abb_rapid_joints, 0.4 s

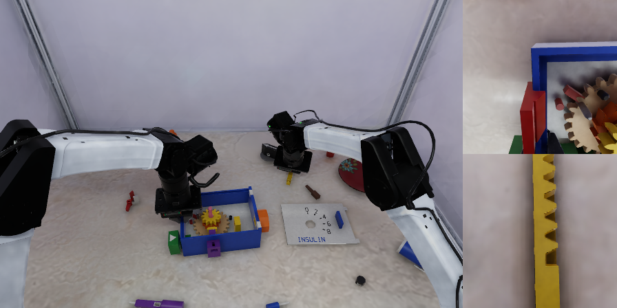R joints 27 147 123 -44 22 42, 538 -182 14, 48 -16 -86, -32 -95 -1, 13. L joints -45 116 89 -58 -6 -52, 302 132 67, 13 1 -99, 13 -99 0, 8. Camera -169 10 665, 77 0 -64, 0 -100 0
T_ROB_R: MoveAbsJ [26.8,147.1,123.4,-43.7,21.6,42.4], vmax, fine, tool0;
T_ROB_R: g_MoveTo 12.8;
T_ROB_L: MoveAbsJ [-44.8,116.0,88.6,-57.6,-6.4,-51.6], vmax, fine, tool0;
T_ROB_L: g_MoveTo 8.0;

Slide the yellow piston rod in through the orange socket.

T_ROB_R: MoveAbsJ [26.7,146.8,123.1,-44.1,21.3,42.5], vmax, fine, tool0;
T_ROB_R: g_MoveTo 8.7;
T_ROB_L: g_MoveTo 4.3;
